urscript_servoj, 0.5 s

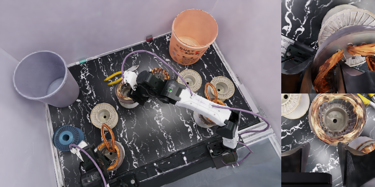R joints 43 118 117 -45 -7 -4, 382 75 207, 43 55 -72, 77 -63 -2, 50. L joints 5 51 52 -74 -8 -24, 136 328 145, 28 17 -94, 50 -87 0, 35. Camera 122 145 1045, 29 -11 -95, -33 -94 0
servoj([0.7539, 2.0671, 2.0433, -0.7888, -0.1147, -0.0666]) # right
rq_move(110) # right
servoj([0.0924, 0.8964, 0.9033, -1.2953, -0.1370, -0.4144]) # left
rq_move(152) # left

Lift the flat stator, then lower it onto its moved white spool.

servoj([0.6182, 2.0045, 1.9921, -0.8218, -0.1448, -0.1129]) # right
rq_move(129) # right
servoj([0.0746, 0.8840, 0.8851, -1.2504, -0.1988, -0.4681]) # left
rq_move(255) # left
